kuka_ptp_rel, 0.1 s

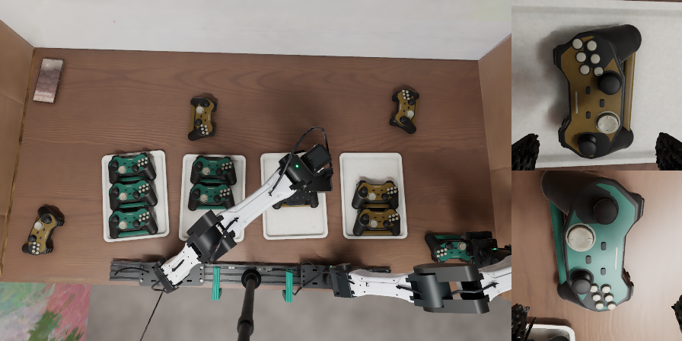R joints -78 118 98 -70 -4 6, 83 -638 112, 6 1 -100, -100 -8 -6, 91. L joints -52 129 118 -72 11 34, 269 -132 121, -7 -19 -98, -99 -6 8, 75. Camera 142 8 1147, 17 -1 -99, 2 -100 1

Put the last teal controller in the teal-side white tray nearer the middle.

R: PTP_REL {A1 -0.01, A2 -0.01, A3 -0.27, A4 0.39, A5 -0.03, A6 0.07}
R: GRIP(91.8)
L: GRIP(75.6)
